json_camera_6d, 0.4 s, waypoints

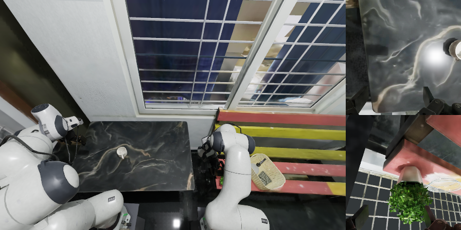R 401 519 1190, 37 93 1, 86 -35 36, 88. L -614 191 903, -2 64 77, 100 4 0, 87. Camera 1081, 3 -64 -77
{"right": {"position": [0.401, 0.519, 1.190], "rotation": [-0.339, 0.127, 0.932, 0.864, -0.351, 0.362], "gripper": 0.088}, "left": {"position": [-0.614, 0.191, 0.903], "rotation": [0.030, -0.770, 0.637, 0.999, 0.037, -0.003], "gripper": 0.087}}

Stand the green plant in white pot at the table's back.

{"right": {"position": [0.413, 0.514, 1.216], "rotation": [-0.348, 0.128, 0.929, 0.839, -0.400, 0.370], "gripper": 0.087}, "left": {"position": [-0.615, 0.191, 0.903], "rotation": [0.029, -0.769, 0.639, 0.999, 0.031, -0.008], "gripper": 0.088}}
